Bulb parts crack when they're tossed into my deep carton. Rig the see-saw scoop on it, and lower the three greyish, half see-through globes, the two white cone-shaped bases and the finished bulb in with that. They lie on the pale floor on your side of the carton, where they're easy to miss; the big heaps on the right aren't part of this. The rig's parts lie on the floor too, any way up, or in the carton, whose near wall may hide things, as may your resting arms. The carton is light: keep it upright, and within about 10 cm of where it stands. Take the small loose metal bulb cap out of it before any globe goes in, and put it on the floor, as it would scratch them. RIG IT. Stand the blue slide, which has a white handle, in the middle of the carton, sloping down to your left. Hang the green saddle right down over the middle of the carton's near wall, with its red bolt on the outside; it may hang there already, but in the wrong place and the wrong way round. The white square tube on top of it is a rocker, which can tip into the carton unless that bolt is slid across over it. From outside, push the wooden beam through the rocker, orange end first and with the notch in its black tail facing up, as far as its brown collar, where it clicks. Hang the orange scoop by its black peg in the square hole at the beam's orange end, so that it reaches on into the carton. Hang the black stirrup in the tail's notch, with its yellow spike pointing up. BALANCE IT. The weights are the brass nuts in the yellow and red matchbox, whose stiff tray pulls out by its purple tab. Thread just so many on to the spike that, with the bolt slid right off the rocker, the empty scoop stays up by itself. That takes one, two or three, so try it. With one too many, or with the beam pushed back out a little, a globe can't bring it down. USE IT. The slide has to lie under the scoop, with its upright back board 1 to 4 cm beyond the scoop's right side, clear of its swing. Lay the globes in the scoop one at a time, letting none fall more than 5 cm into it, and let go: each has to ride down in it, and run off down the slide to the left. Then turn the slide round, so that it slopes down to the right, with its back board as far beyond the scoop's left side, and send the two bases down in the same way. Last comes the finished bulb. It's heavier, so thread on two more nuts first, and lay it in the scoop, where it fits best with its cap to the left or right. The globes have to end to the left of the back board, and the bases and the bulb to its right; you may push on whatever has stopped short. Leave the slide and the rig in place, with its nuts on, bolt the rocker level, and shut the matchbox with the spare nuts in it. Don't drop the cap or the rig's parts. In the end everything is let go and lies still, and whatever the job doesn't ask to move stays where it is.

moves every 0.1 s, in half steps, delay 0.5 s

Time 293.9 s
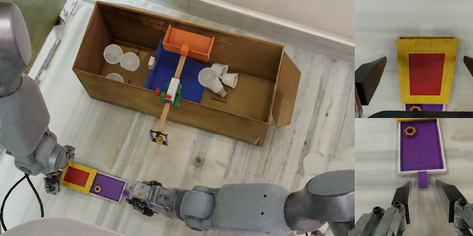C573 R469802283436574520530500595032e579678259 L426802297497600500531500595091e433637321

hold
hold
R498500501500500500468 L502500499500500500468
R498500501500500500468 L502500499500500500468
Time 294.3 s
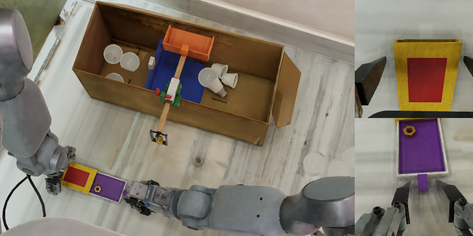C573 R469803283436574521531500595032e578680257 L426803298497600500531500595091e432639320

R498500501500500500480 L500500500500500500477
R500500500500500500489 L500500500500500500489
R500500500500500500489 L500500500500500500489
R500500500500500500489 L500500500500500500489
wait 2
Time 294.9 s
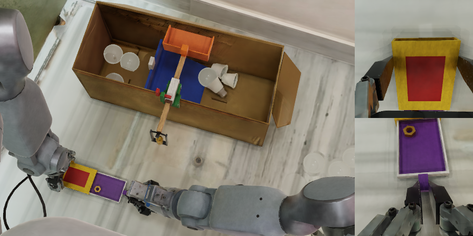C573 R469803284436574521531500595011e577680257 L426803298498600501531500595072e433639320

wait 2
R483498506
R466498512
R455498516
R455498516
R453498516e471522489
R453498516e471524484
R453496516
R453496516
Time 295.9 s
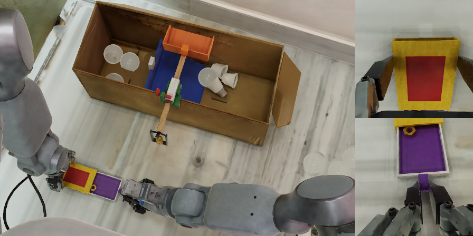C573 R463803285436574521531500595011e574682257 L426803298497600501531500595072e433639320

R455496516
R457496515e469518490
R475498508e485514486
R491498505
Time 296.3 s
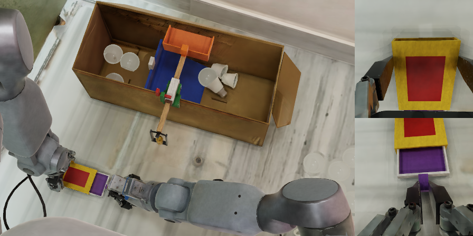C573 R454802288437575521531500595011e567685257 L426803298497600500531500595072e433639320

R497498503
R497498503
R497498503
R497498503
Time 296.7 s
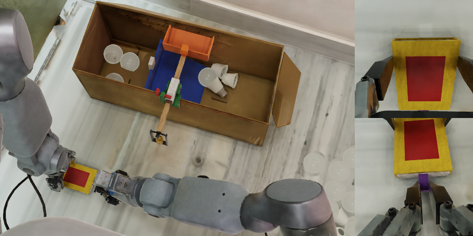C573 R446802290437575521531500595011e562687256 L426803298497600501531500595072e433639320

R497498503
R497498503
R497498503500500500521 L502500499500500500521
R497498503500500500521 L502500499500500500521
R499498503500500500517 L500500500500500500516
R503498501500500500505 L494500500501500502505
L494500500
hold
